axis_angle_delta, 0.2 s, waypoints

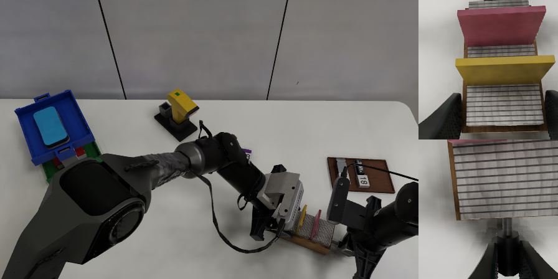R 220 -260 22, 8 15 -98, 91 -42 1, 14. L 270 -150 39, -29 -65 -70, -91 40 0, 56. Camera -2 20 688, 59 -1 -80, -2 -100 0

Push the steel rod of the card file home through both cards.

right position: 0.5 0.7 0.0; rotation: -0.26 0.19 0.95 0.9; gripper: 0.0
left position: 0.2 0.1 0.0; rotation: 0.76 -0.42 0.50 0.3; gripper: 1.5
